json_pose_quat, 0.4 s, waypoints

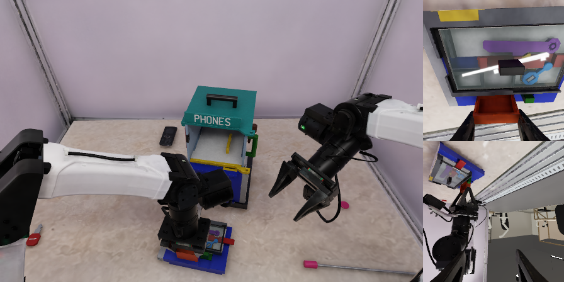R 157 -140 216, -44 71 -55, -83 -55 -4, 61. L 148 67 60, -3 0 -100, -23 -97 1, 51. Camera -174 19 664, 76 -2 -65, -2 -100 0
{"right": {"position": [0.157, -0.140, 0.216], "rotation": [0.239, -0.779, 0.410, 0.410], "gripper": 0.061}, "left": {"position": [0.148, 0.067, 0.060], "rotation": [0.002, 0.993, -0.115, -0.014], "gripper": 0.051}}

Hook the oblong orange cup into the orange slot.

{"right": {"rotation": [0.238, -0.778, 0.411, 0.411], "gripper": 0.062}, "left": {"position": [0.139, 0.071, 0.060], "rotation": [0.000, 0.993, -0.120, -0.023], "gripper": 0.049}}
